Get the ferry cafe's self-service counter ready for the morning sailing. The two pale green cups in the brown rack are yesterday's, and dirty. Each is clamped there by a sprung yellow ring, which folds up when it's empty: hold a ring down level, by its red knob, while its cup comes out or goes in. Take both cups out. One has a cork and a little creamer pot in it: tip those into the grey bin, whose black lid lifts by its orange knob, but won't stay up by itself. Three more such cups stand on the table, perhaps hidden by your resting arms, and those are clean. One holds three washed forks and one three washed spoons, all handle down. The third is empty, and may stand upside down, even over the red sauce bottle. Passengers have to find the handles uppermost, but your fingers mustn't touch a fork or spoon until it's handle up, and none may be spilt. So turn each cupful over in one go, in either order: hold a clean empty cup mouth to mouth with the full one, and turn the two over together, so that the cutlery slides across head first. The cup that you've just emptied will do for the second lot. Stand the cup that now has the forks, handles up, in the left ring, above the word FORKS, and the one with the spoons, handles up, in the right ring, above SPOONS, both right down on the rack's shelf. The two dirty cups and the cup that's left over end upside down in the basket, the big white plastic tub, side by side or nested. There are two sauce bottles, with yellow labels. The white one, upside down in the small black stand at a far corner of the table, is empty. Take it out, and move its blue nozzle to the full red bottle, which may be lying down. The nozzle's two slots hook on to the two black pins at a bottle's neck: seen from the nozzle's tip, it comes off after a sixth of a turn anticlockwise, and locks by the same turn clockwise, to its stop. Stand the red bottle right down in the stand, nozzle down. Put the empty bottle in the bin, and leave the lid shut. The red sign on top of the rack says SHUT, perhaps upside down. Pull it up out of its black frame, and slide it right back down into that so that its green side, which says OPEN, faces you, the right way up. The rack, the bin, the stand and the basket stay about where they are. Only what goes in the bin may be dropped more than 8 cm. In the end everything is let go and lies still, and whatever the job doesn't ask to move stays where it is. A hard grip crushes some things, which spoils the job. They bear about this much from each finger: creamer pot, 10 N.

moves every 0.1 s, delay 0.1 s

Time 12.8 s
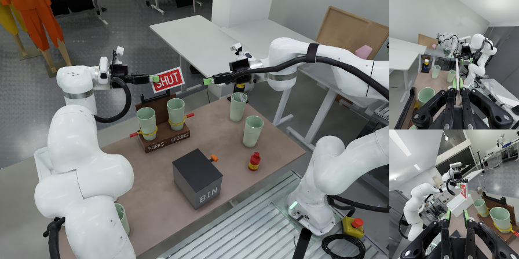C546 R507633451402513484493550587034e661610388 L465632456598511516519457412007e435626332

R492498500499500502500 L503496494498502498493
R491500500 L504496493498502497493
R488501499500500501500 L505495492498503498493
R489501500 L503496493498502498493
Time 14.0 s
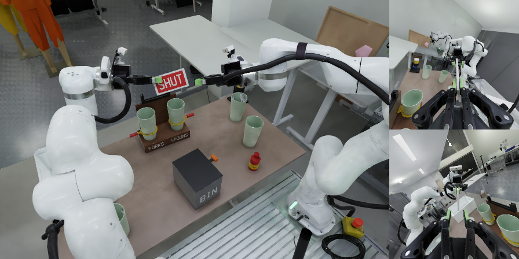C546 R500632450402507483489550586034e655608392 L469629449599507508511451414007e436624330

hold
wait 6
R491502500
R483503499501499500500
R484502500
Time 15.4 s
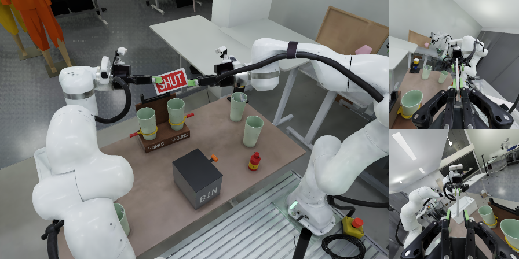C546 R492633449402508482488550586034e649607395 L469629449599507508511451414007e436624330

R495500500
R496499499
R495500499
R492500499
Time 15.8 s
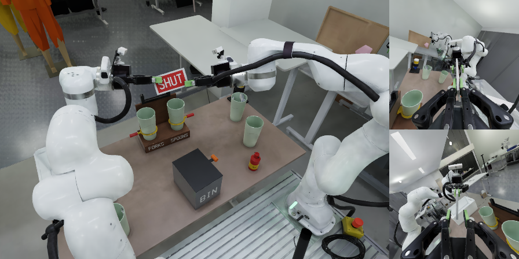C546 R489634449402508482488550586034e646606396 L469629449599507508511451414007e436624330

R492500499
R495500499
hold
hold
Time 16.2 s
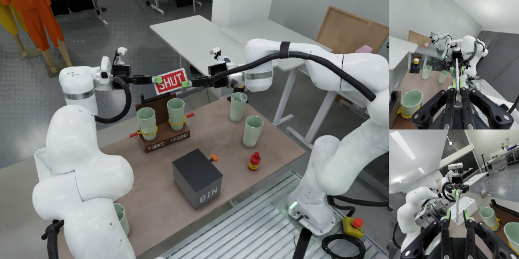C546 R487634449402508482489550586034e644606396 L469629449599507508511451414007e436624330

hold
hold
R501499500500500500466
R501500500500500500466
R500500500500500500468
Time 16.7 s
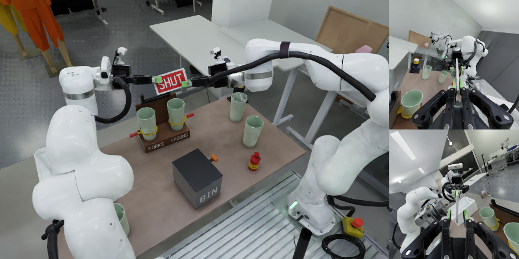C546 R487634449402508483489550586023e644606396 L469629449599507508511451414007e436624330

R500500499500500500477
R500500500500500500486
R501500500500500500493
R501500500500500500493
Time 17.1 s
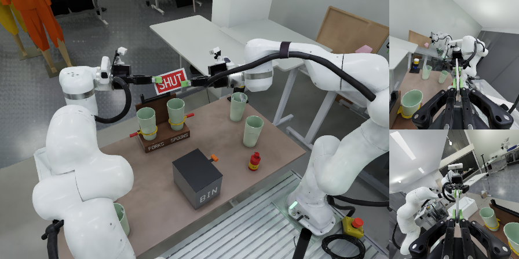C546 R487634449402508483489550586007e644606396 L469629449599507508511451414007e436624330

R501500500500500500493
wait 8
L499500500499501500527
L499500500499501500527
L499500500500500500527
R498498499 L502501499500500501518
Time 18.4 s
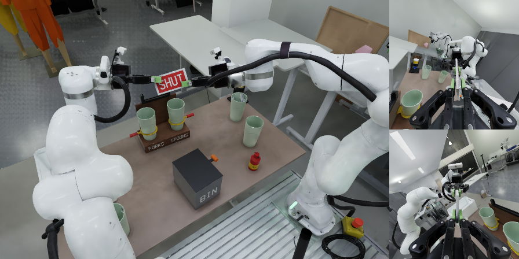C546 R487634449402508483489550586007e644606396 L468629449599506508510450414024e435625330

R498499500 L503501499500500501510
hold
hold
hold
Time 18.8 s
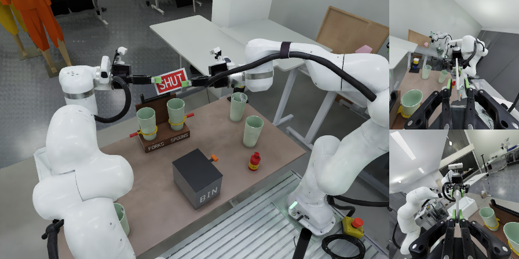C546 R487634449402508483489550586007e644606396 L469629449599507508510451414034e436624330

hold
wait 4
L487499499
L474498498
L463497496
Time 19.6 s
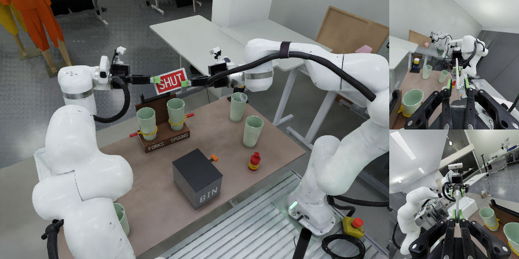C546 R487634449402508483489550586007e644606396 L464628449599507509511451414034e434626331

L465498496
R497502505493501498493 L476498498500500500500
R493504510485501495493 L484499499500498501500
R491505513483501493493 L486500500501495502500
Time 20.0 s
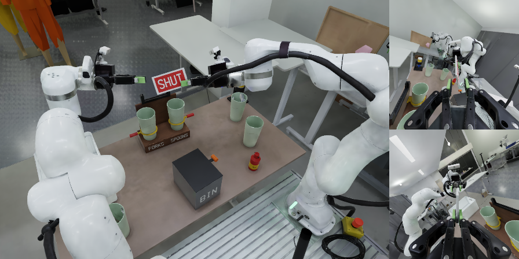C546 R486634450402508483491557582007e643606396 L453628448599507509511451414034e429629332

R491504513483501493493 L485501500503493502500
R493504512483501494493 L486505499503493502500
R493505512483501494493 L488508500503493502500
R493505513483500494493 L490510503503492503500
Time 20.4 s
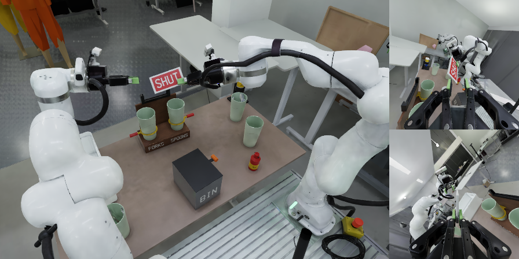C546 R483637456402513482499577564007e637605399 L447629448598510519521455413034e430625328

R493503513483501494493 L492511502503492503500
R493503513483501494493 L495514502503493503500
R492503512484501494493 L497516504503493502500
R492503513483500494493 L498516505502492502500
